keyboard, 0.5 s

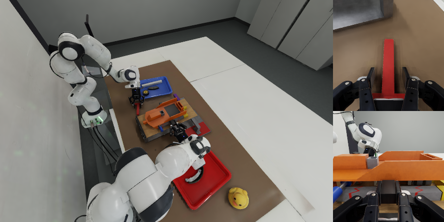R 47 831 534, -45 0 90, 90 1 45, 25. L -252 936 766, 8 73 -68, -99 0 -12, 52. Camera 951, 0 79 61, 100 0 0

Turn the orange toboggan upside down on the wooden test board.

R> x25 L> a1 r22 w1
